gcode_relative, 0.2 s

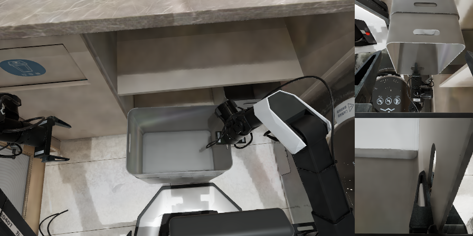R 339 -165 313, 2 7 -100, -5 -100 -7, 4. L 338 360 497, 1 -46 -89, 100 0 0, 100. Camera 117 40 1183, 36 -3 -93, -9 -100 0

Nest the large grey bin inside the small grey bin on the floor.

T1 G91 G1 X0.7 Y-0.3 Z-7.9 A0.0 B0.0 C0.0 S0.0
T2 G91 G1 X0.0 Y0.0 Z0.0 A0.0 B0.0 C0.0 S100.7
